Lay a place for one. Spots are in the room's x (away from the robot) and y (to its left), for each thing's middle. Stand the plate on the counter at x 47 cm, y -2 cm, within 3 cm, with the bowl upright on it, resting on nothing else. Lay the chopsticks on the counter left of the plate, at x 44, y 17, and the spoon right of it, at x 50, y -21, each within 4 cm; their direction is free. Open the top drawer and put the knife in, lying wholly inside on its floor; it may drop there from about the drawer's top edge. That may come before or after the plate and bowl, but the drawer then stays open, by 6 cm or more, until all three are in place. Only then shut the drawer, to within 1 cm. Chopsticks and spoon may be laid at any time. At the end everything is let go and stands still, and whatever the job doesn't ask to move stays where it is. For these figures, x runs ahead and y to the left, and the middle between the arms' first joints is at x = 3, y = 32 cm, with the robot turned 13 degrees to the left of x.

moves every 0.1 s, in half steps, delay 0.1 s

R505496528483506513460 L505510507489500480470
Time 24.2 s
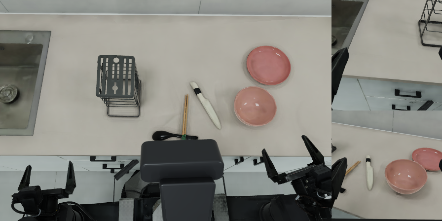C571 R580671286468504595595501532106 L424688273491519598599498510106

R508492558469510526460 L507522516477498459470
R511496576462514529460 L511530520469496454482
R509502577462514529460 L514532520468496456500
R516512588460518530468 L512532519467492458500
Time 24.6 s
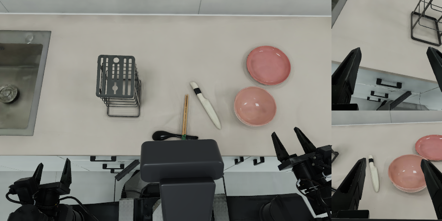C571 R581670295473517595595522523054 L425692275496534594595473514077

R520518597459522531484 L517534519466492459500
R528536604458526533500 L519538518465488461500
R528544604459524534500 L518540517462484462500
R533560602460528532500 L520544514460480465500
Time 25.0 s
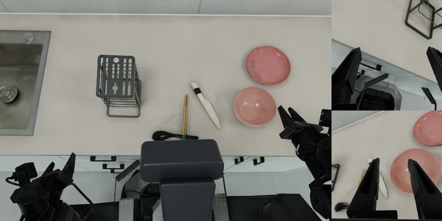C571 R585673313481536591588547500031 L428699279503555584582451530077

R536568602460530532500 L530544513461482468500
R538582598460530532500 L543550509460486470500
R543590597463532532500 L534556508456476477500
R548604585464534530500 L533560503457472482500
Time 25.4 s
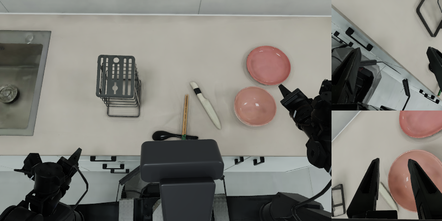C571 R593687334489556582569564466031 L434709281505576564558445560077

R549610579465534528500 L535562500457470487500
R550616569466536527500 L536568491460468493500
R550622561468536528500 L533570487462464498500
R544616544471532522500 L533576475464462507500
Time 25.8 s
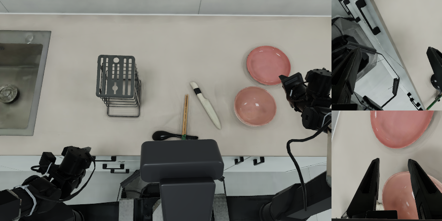C571 R601704346494569572547565441031 L439719280500589545537458583077

R541604533476528518500 L529578473470460512500
R527572521484518512500 L525576468478466517500
R517546515491512508500 L517568466483468520500
R508522507495506504500 L511548474488480516500
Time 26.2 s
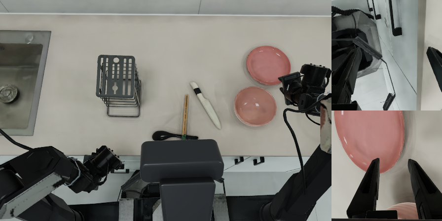C571 R607722352496579561528560425031 L445735275481595525508476597077

R504508505 L507532483493490512500
L501516491499494506500
L499508495
hold
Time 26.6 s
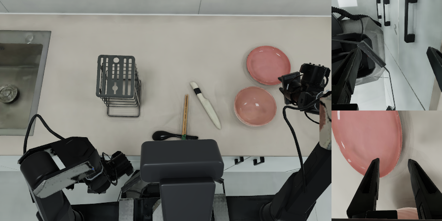C571 R608723353496579561528560425031 L446739273475594521505479598077

hold
hold
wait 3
R512522507500500500490
R521544515500500500490
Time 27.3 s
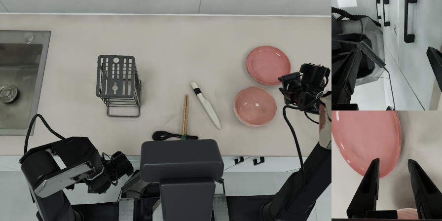C571 R608724353497579562527560425027 L446739273475594521505479598077

R515552518500500500494
R502544520
R495526516500500500479
R495516513500500500479
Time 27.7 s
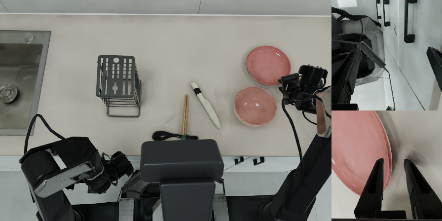C571 R611731357498578562527560425009 L446739273475594521505479598077

R494508506499498502491
R494508499
R495492497
R493476496
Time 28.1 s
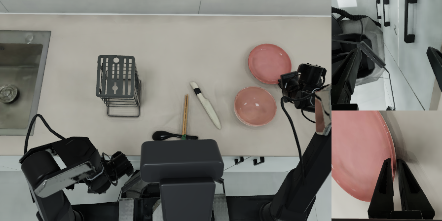C571 R611731358498578562527560425004 L446739273475594521505479598077

R493450496
R496426502
R498436511508498498497
R497462510507498500496
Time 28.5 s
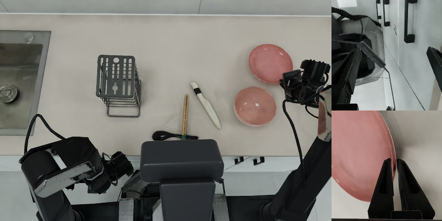C571 R611723357498580560526559423004 L446739273475594521505479598077

R497490501
R497496501
R498496503
R498496503
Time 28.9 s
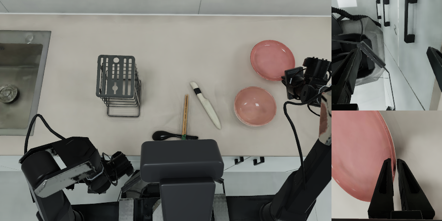C571 R611722357497580560526559424004 L446739273475594521505479598077

R498494503
R497494501
R497496501
R497496501
R497496501
R497496501
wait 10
R501472498 L501522503
R503442495 L501546505502502501500
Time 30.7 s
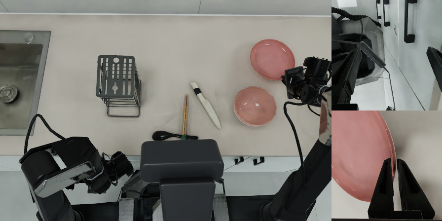C571 R610721357497580560526559424004 L446739273475594522505479598077

R510412490503498499497 L498560503
R516398484505498499497 L496562500501500505500
R523406469504496498497 L495560501
R526414460504492498497 L493556500501502503500
